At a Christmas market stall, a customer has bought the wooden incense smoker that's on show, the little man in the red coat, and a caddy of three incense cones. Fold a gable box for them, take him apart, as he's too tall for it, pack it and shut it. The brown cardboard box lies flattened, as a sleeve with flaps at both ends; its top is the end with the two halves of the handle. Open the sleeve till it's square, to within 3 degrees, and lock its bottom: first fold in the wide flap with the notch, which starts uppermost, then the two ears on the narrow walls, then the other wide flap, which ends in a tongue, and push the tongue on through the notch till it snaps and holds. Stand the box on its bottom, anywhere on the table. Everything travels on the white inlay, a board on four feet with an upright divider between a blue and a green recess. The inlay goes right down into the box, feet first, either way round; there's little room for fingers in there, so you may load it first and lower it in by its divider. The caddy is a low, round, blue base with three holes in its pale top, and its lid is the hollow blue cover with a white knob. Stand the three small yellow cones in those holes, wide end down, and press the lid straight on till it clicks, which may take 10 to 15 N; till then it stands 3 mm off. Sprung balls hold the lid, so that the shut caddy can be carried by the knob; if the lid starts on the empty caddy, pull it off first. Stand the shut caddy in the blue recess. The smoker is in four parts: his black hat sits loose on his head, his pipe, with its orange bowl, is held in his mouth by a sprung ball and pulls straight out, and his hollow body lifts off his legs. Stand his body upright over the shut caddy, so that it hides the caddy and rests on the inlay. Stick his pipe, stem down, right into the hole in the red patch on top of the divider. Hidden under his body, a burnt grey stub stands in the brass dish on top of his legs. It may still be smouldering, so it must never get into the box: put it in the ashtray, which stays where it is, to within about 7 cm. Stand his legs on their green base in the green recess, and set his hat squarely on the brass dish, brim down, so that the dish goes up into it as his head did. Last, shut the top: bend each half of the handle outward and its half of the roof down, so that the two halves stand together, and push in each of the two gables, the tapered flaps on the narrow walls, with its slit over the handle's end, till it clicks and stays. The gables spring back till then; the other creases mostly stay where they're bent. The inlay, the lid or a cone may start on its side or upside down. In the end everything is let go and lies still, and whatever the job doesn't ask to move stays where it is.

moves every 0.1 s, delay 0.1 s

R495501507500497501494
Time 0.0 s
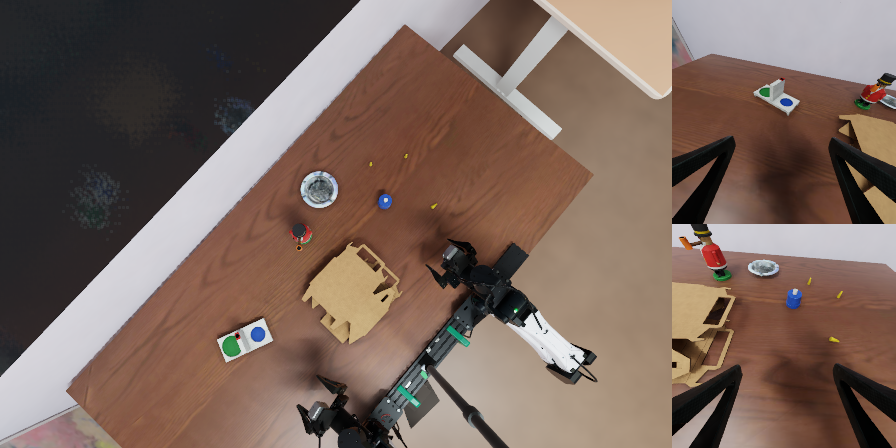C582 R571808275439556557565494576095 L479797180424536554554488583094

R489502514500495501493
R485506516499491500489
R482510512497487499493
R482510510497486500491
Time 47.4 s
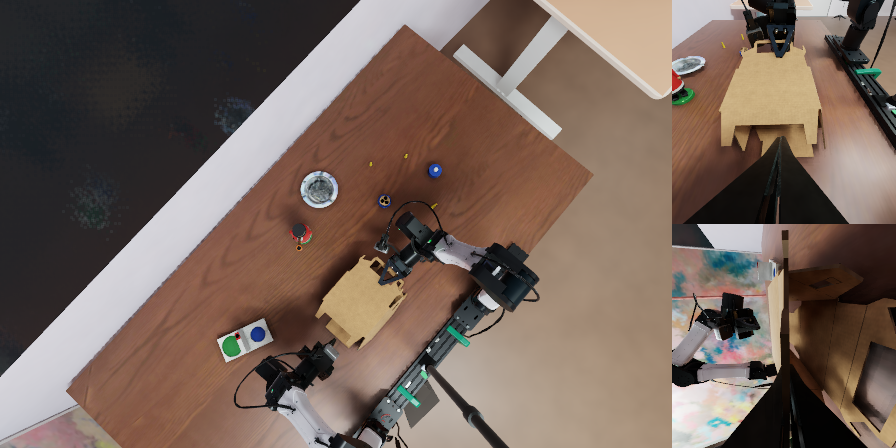C582 R530812252429527435521596518004 L497805213559551562572500431000

R498499502
R498499502
R498499502
R498500502
R499500502
hold
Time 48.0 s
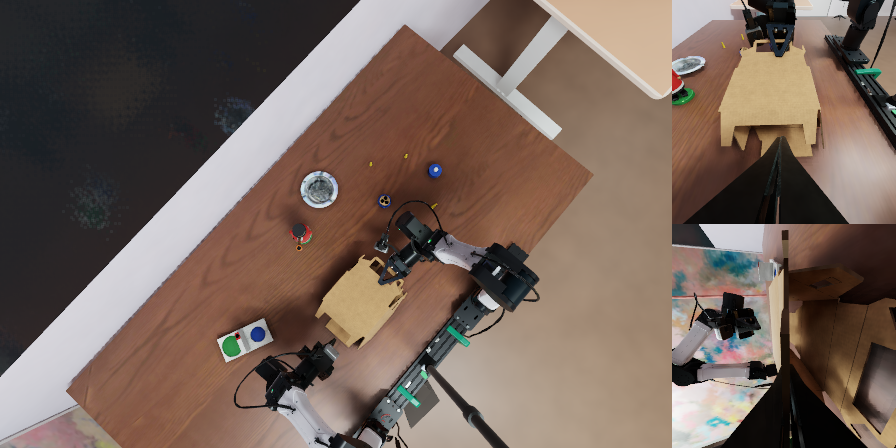C582 R529812252429527435520596518004 L497805213559551562572500431000

hold
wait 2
L510498502500498503500
L520495503499495506500
L528492503497492507500
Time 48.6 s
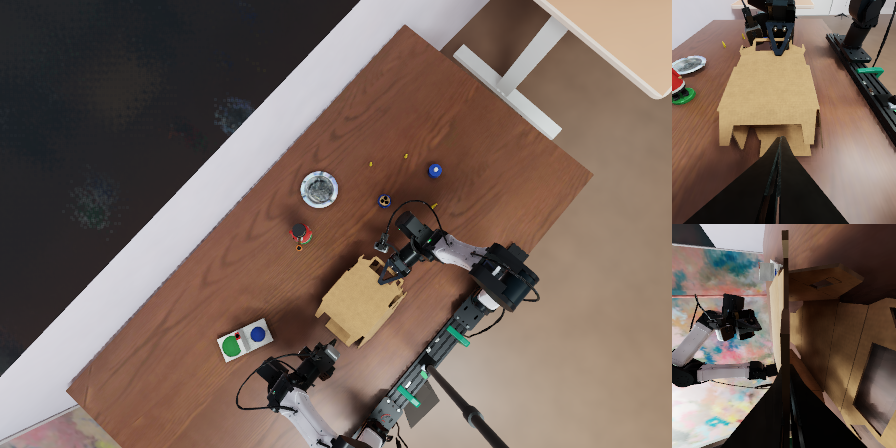C582 R529812253429527435520596519004 L498805213557552564573503432000

L533491504494491504500
L535496503491489501500
L536500503490487501500
L537504502490485501500
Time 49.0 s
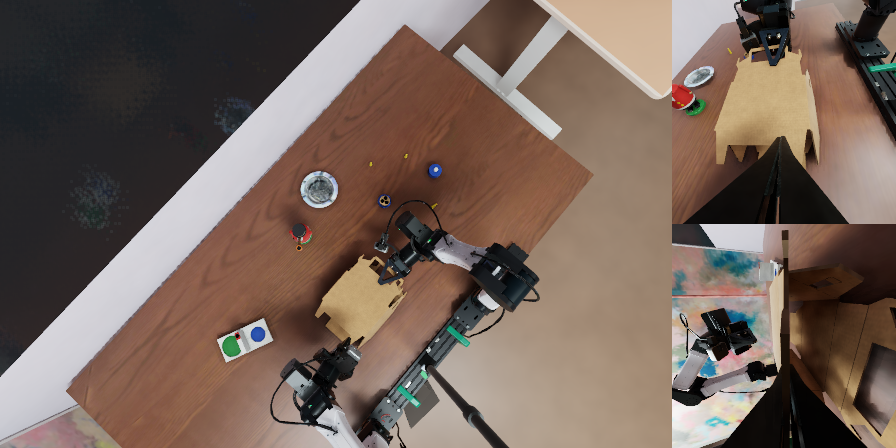C582 R529812253429527435520596519004 L509801215546557568576516436000

L535507502489483502500
L533515502488482502500
L530521503489481504500
L524532503489481505500
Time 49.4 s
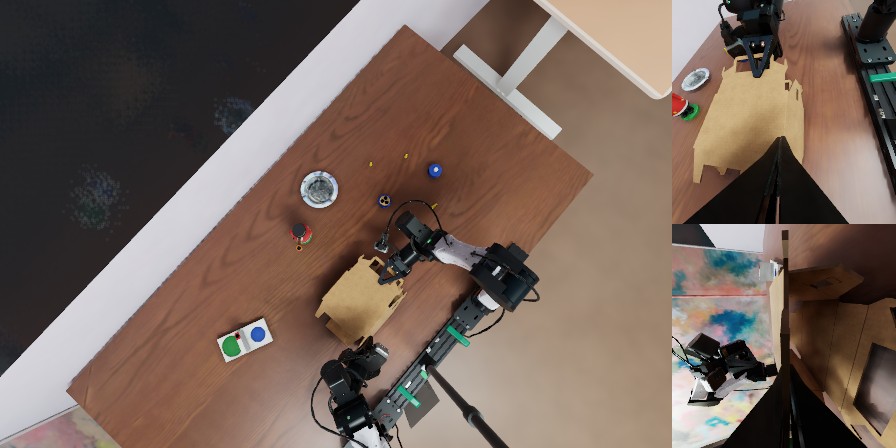C582 R529812253429527435520596519004 L524801216536562570579519442000

L517538503490480506500
L505533502492482505500
L501535502493483505500
L503538503495486505500
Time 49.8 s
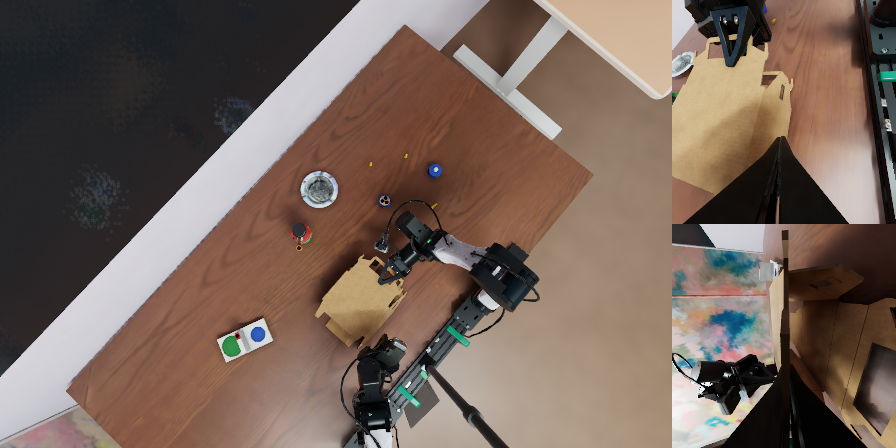C582 R529812253429527435520596519004 L533810217526567570584521449000

L507544501494488506500
L502544499494489505500
L496539501495490505500
L493534501496492504500
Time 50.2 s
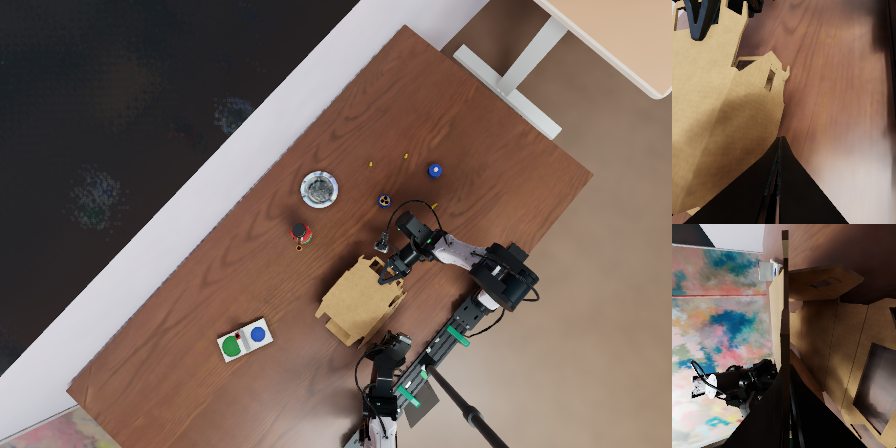C582 R529812252429527435520596519004 L537822218518569570586522455000

L493531501497495503500
L492521502497497502500
L491514502497498502500
R503500496 L489504506500498503500
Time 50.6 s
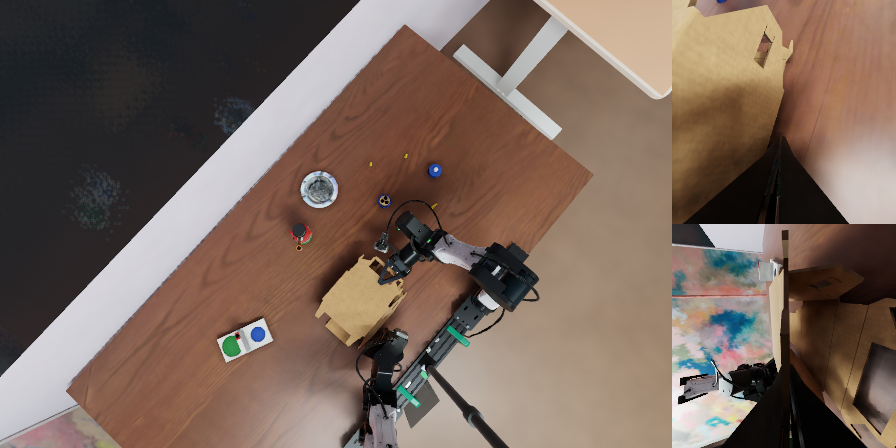C582 R529812252429527435520596519004 L535830218515571568588522458000

R505500493498500500498 L488499509502497504500
R507500492 L491499509502499504500
R510500490 L492498509501499503500
R510499490 L493499509501500503500
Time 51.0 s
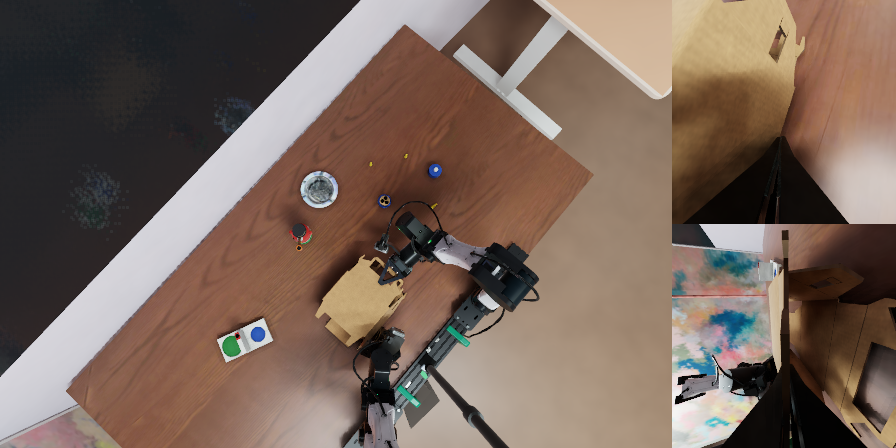C582 R530812252429527435520596519004 L533831219512571569589523460000

R510498490 L493498510501500503500
R510497490 L494497511502500503500
R511497489 L493496513502500503500
R509498491 L493496513502499503500
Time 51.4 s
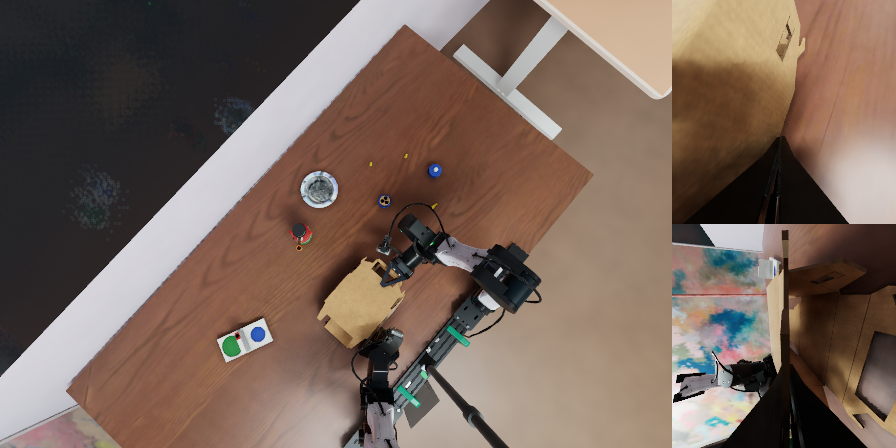C582 R531812251429527435520596519004 L532832218513572568589522460000

R507498492 L494496512502499503500
R506498494 L497497510502500503500
R505498495499500499498 L499497508502501503500
R505498495 L502498507501501502500
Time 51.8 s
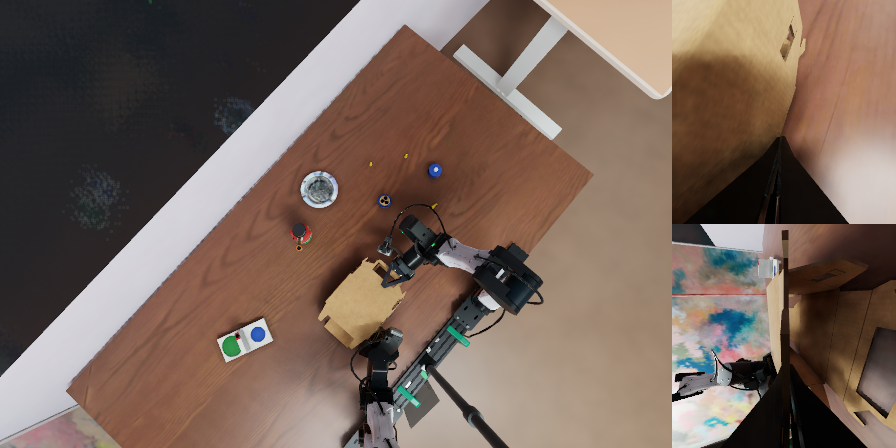C582 R532812250429527435519596519004 L532832219513572568589522460000

R504498497 L504498505
R503498497 L504498504
R503498497 L502498504
R503498497 L502498504
R503498497 L502498504
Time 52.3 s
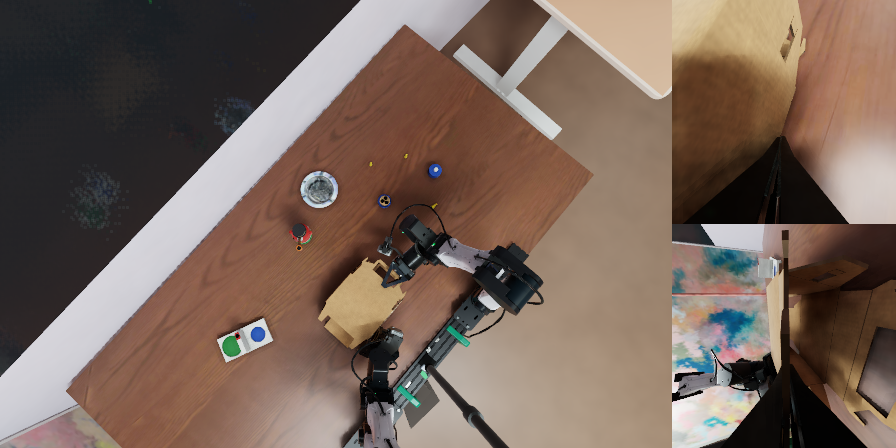C582 R532812250429527435519596519004 L532832219512572568589523460000

R503498497 L502499504
R503498497 L502498505
R503498498 L502499504
R502498497 L502498504
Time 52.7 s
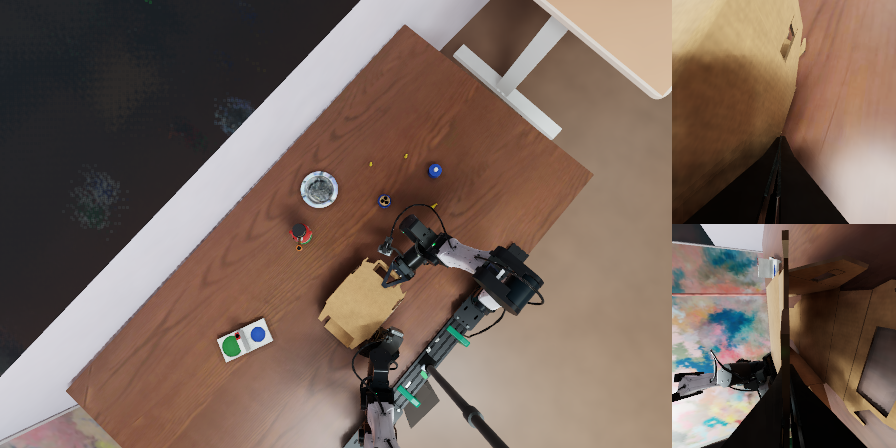C582 R532812250429528435520596520004 L532832219512572568589523460000

R502498498 L502499504
R502499497 L501499504
R502499497 L501499504
R502500497 L501499504
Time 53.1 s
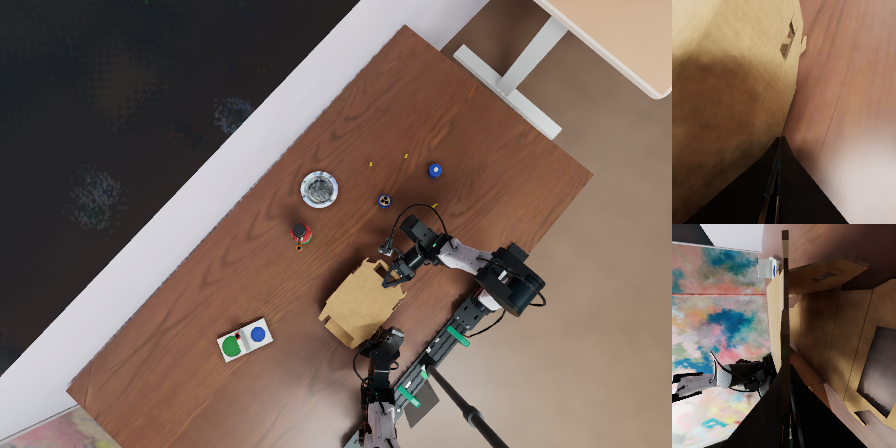C582 R532812250429528436520596520004 L532832219511572568589524461000

R501500497 L501499503
R501500497 L501499503
R501500497 L501499503
R501500497 L499497497500502500500
R501500498 L497496491499502501500
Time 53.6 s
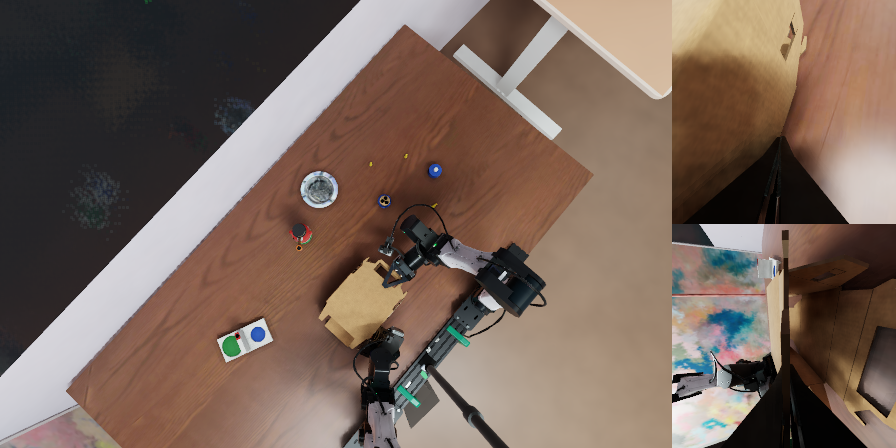C582 R532812250429528436520596520004 L532832219511572568589524460000

R501500498 L492496484
L488497481
R498500502 L483502476
R498501502503500501498 L484505473
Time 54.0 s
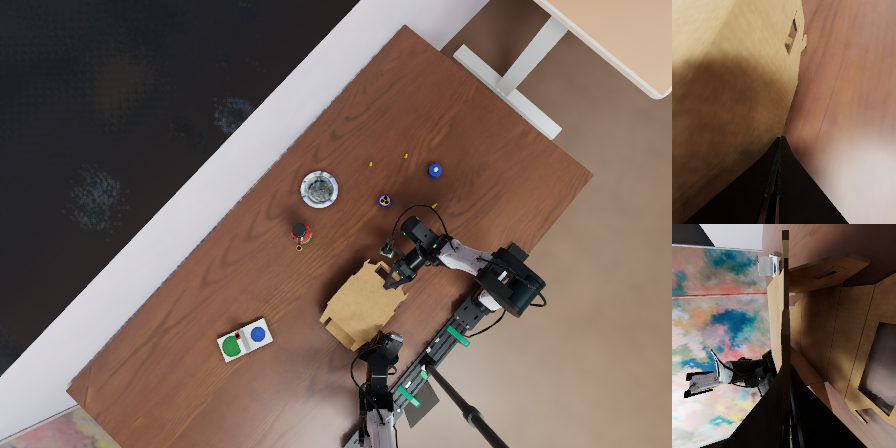C582 R533812249429526435521596516004 L531830215512572568588524460000

R498501502 L488505482
R498501503 L492504492
R499501502502500501498 L492503499499502501500
R500501500 L489502502500500502500
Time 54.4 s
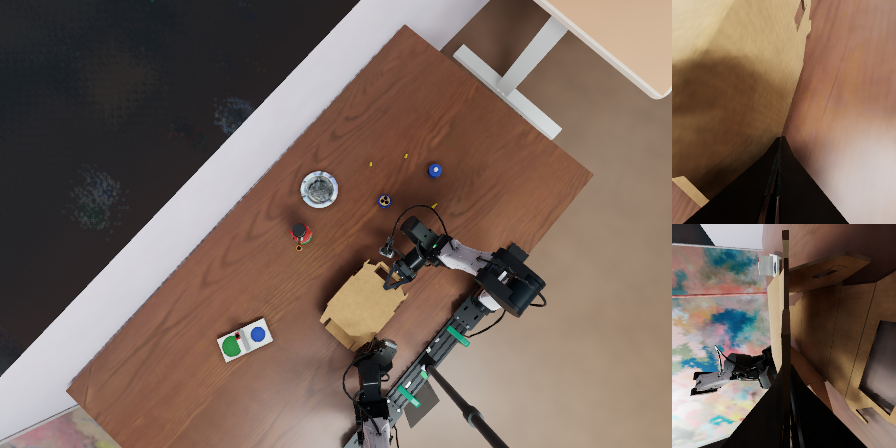C582 R533811249429526434521596517004 L527830211512572568588524459000

L489499505
L489497507
L490496509
R501501499 L489495510
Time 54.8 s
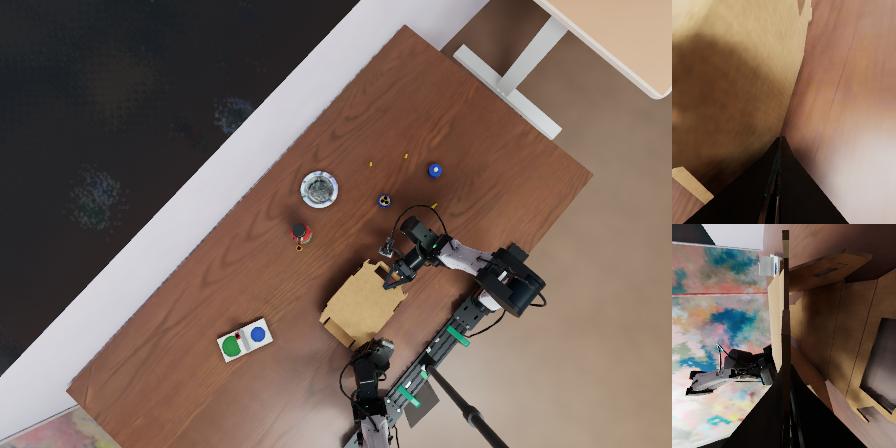C582 R533811249429526435520596518004 L525832211511573567588524459000

R501501499 L491495508
L493495507
L496496504
R500500500 L498496502501500500500
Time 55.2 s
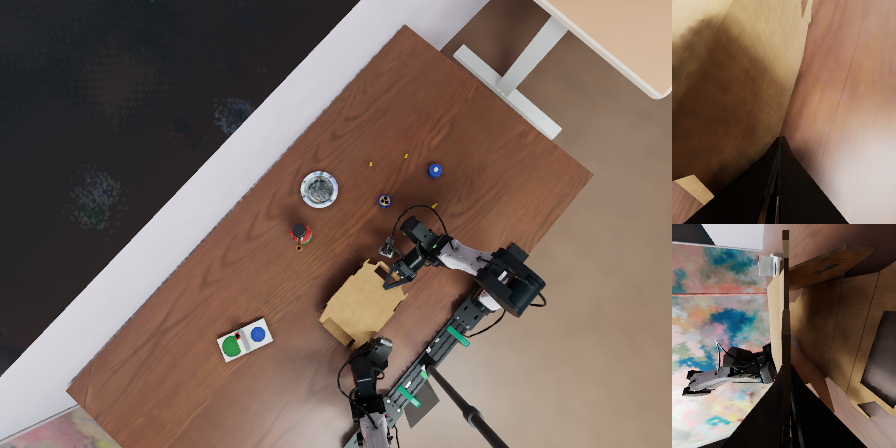C582 R533812249429527435520596518004 L524832212511573567588524458000

R500500501 L501497500
R499500502 L503497499
R499500502 L502498498501500499500
R499500502 L501499497
R499500503 L500501496
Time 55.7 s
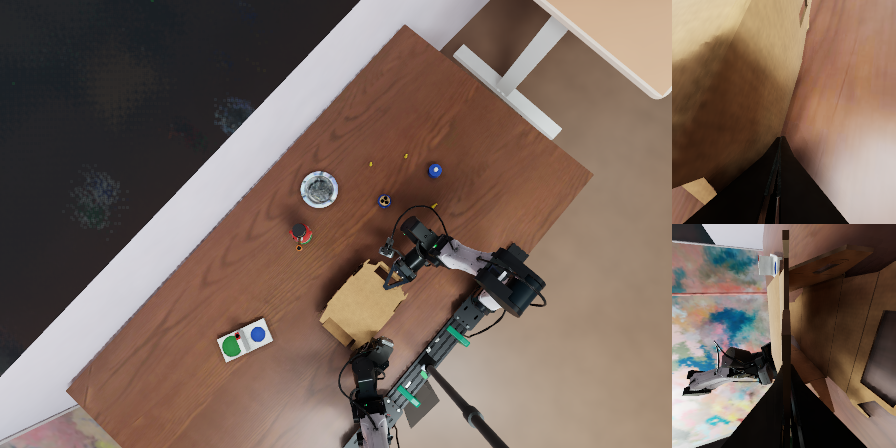C582 R533812249429527435520596518004 L525831212512573568587525458000

R499500503 L500501496
R498500503 L500502497
R497499503 L499501497
R498500503 L499502497
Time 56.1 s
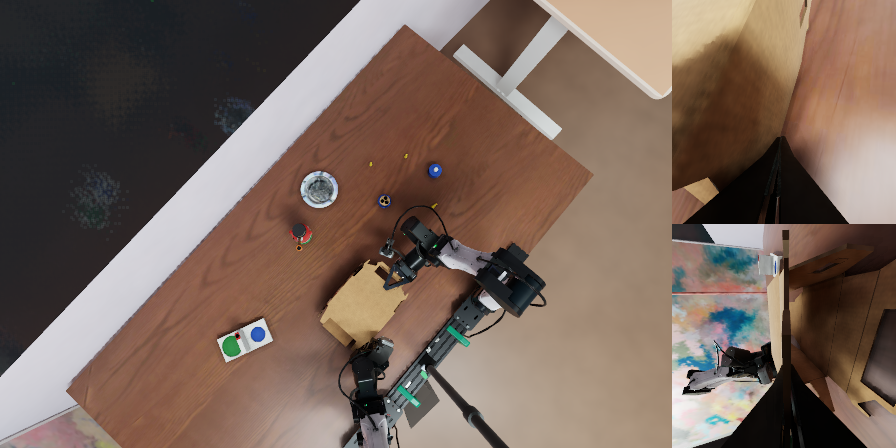C582 R533812249429527434519596519003 L525831212512573568587525458000

R498500503 L499501497
R498500502 L500502496
R498500502 L501502497
R499500501 L501503497
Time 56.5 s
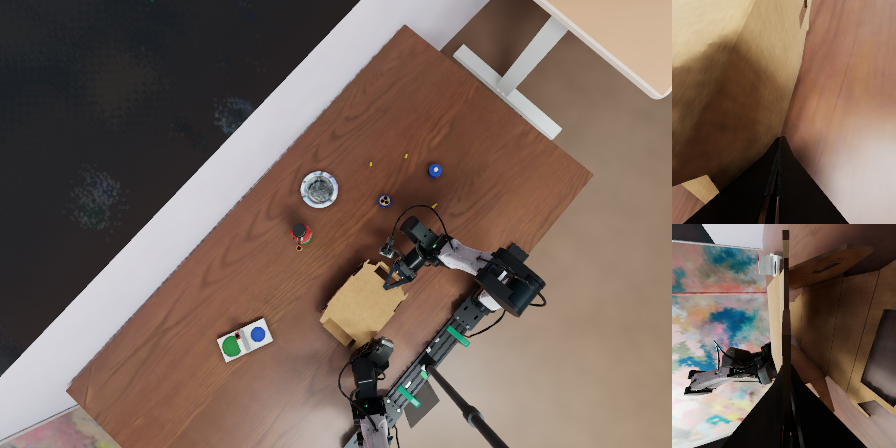C582 R533812249430527434520596518003 L525831212512572568587525458000

L501501499
L500501499
hold
L502497498
L503494498
L500490498
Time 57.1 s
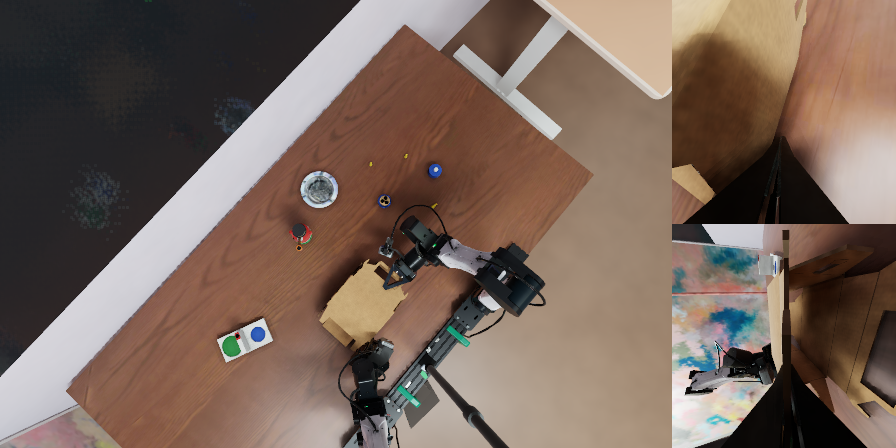C582 R533812249430527434520596518003 L525831210512574567588523458000

L496489498
L491482492
L486476486503500501500
L482455496507504500500
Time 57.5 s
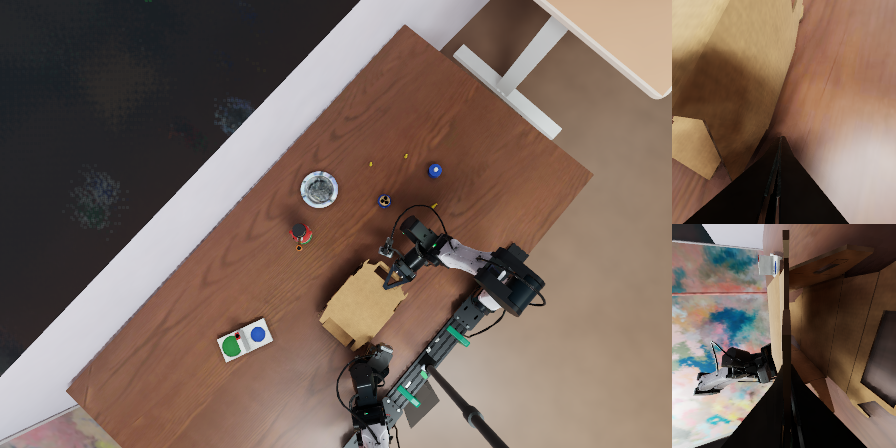C582 R533812249430527434520596518003 L524830205512576563589519460000

L481439507510509498500
L480428518513513496500
L482429520515516495500
L481445519515518493500
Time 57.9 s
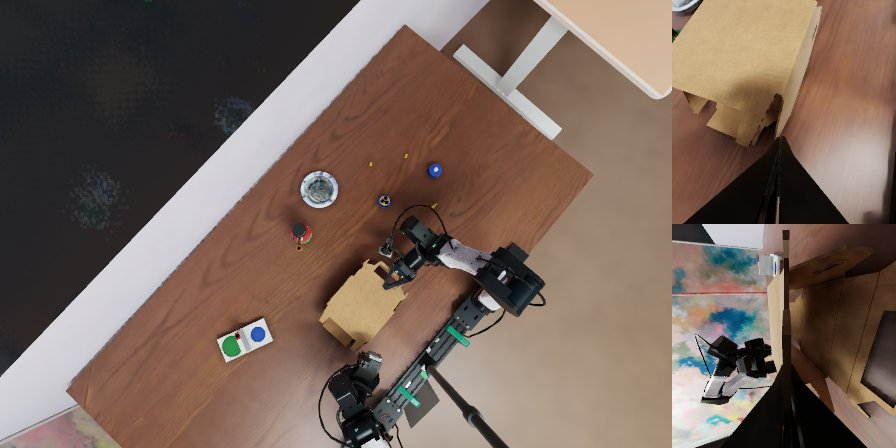C582 R533812249429527434520596518003 L516815203517575564591513461000

L478459518515519493500
L477473516515519493500
L476480515515518495500
L483483514515514499500
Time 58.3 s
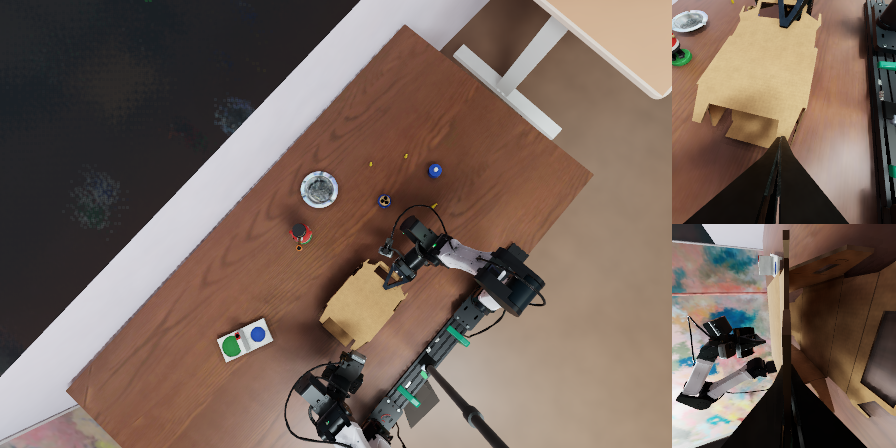C582 R533812249429527434520596518003 L509807205536568564587500451000

L483486513515512501500
L483489511513511500500
L481492511511509499500
L485492510510507501500
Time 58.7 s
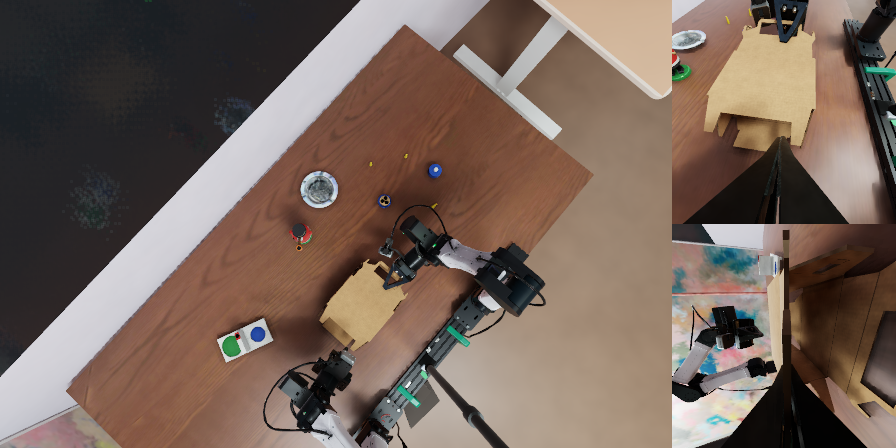C582 R533812249429527434520596518003 L505806207546561565582498443000

L486492509510506501500
L486493508509506501500
L485495508508505500500
L485496507508505500500
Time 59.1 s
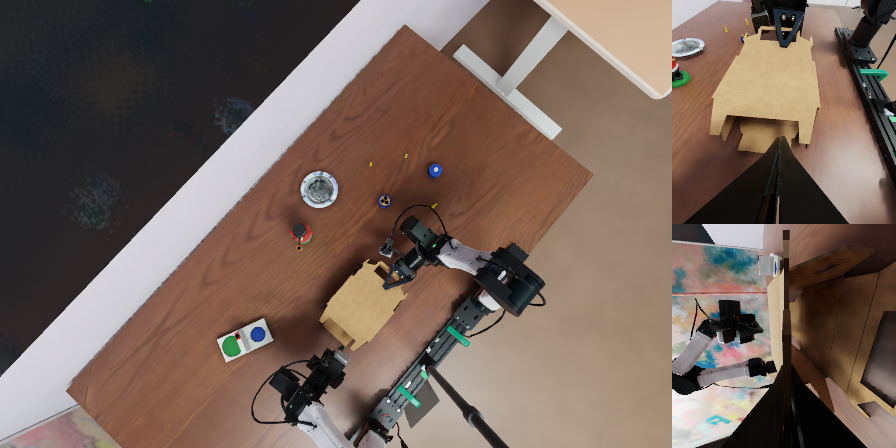C582 R533812249429527434520596518003 L502806208552557564579497439000

L485496507508505500500
L486496507508504501500
L488495507508503502500
L491494506506502503500
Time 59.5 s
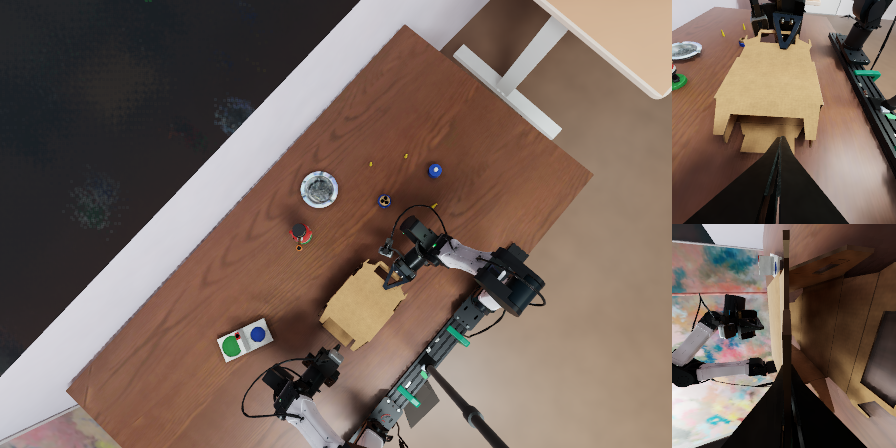C582 R533812249429527434520596518003 L500807209556553563576495436000

L492495505505501503500
L493495505505501502500
L493495505504501502500
L494496504503500501500
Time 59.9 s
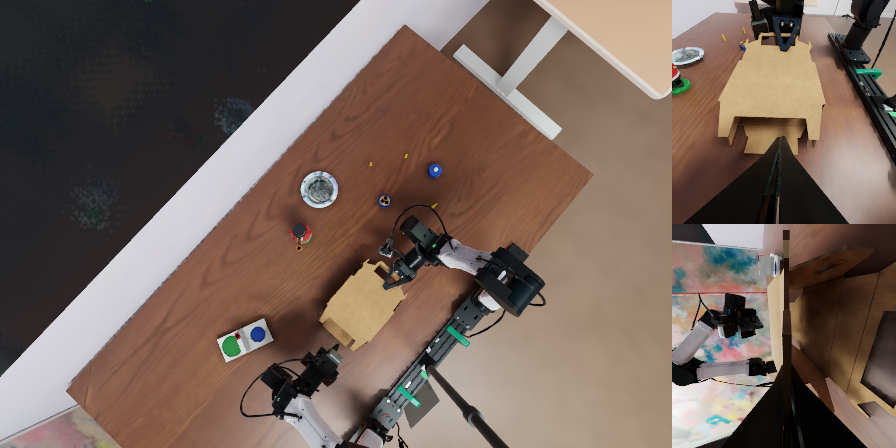C582 R533812249429527434520596518003 L499807210556552564576498435000

L497498502
hold
hold
hold
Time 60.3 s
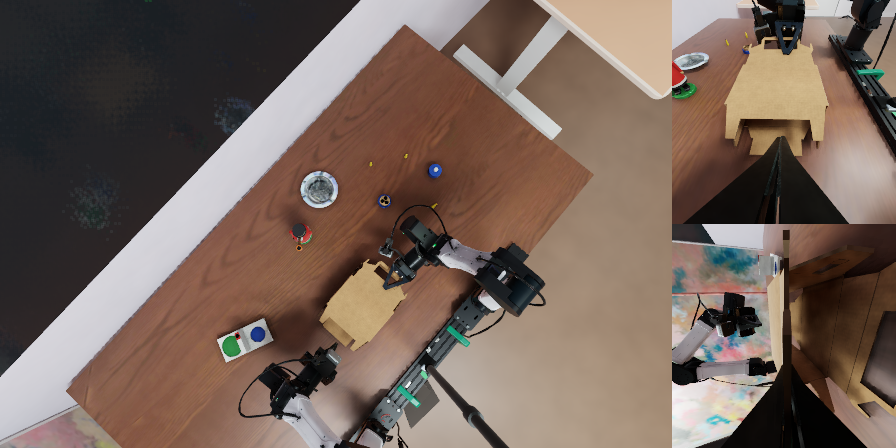C582 R533812249429527434520596518003 L498806210556551565576500435000

L502500503500500500514
L504500506500500500507
L512501514500500500508
L519501521
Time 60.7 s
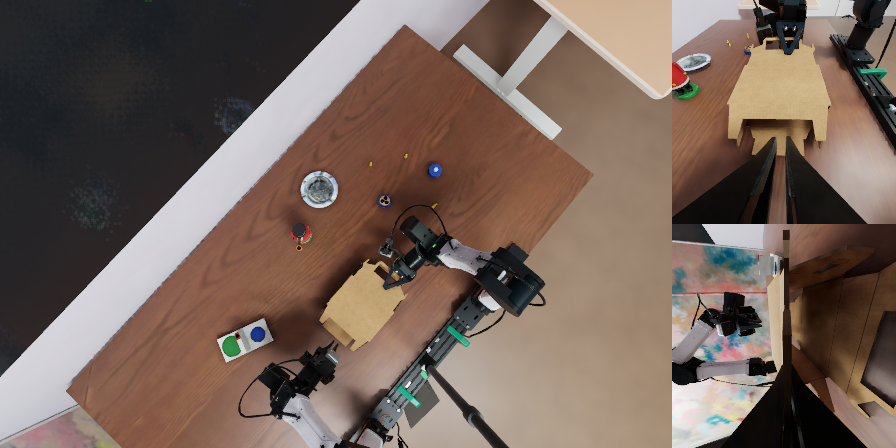C582 R533812249429527434520596518003 L497806212555551566576503435009

L527500520497500495510
L528499516495499493507
L523500510495498493506
L519500506495498494500
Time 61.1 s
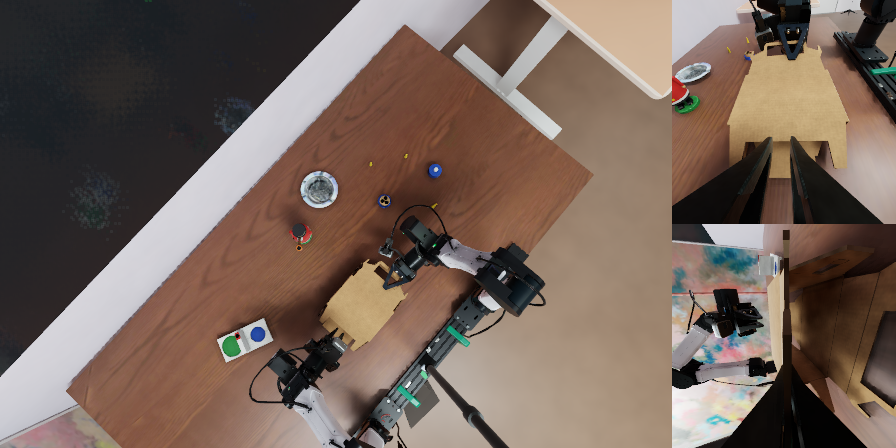C582 R533812249429527434520596518003 L501807220555551566574506433018

L514506501495498495500
L512513498496499496500
L511519496496499497500
L511523496496500497500
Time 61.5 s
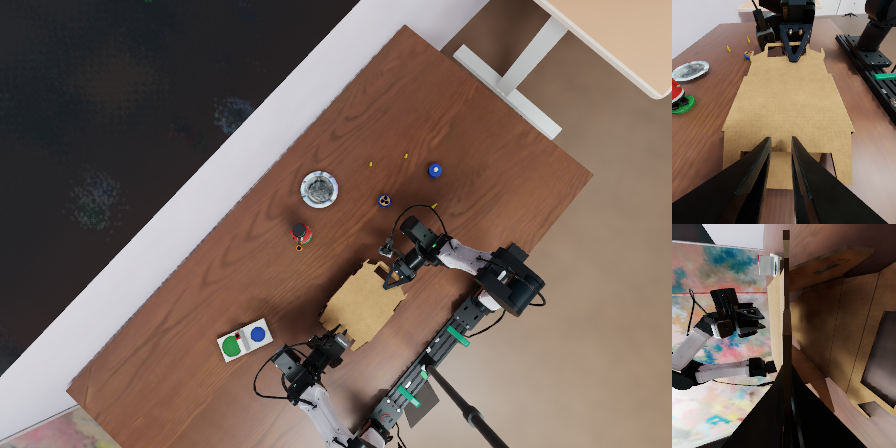C582 R533812249429527434520596518003 L503808221554551567576505435020

L512524496495500496500
L512522496495500496500
L515519499495500496500
L518518502495501496500
